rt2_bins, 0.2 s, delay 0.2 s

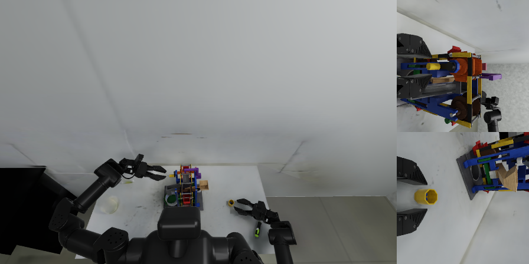R 301 -355 51, 47 71 -52, 84 -55 0, 46. L 427 127 257, 5 -86 -50, -100 -5 0, 32. Camera -91 -56 1232, 67 -3 -74, -2 -100 2

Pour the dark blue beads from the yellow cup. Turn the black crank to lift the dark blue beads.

0 128 127 127 129 128 128 144 128 128 128 128 128 128 179
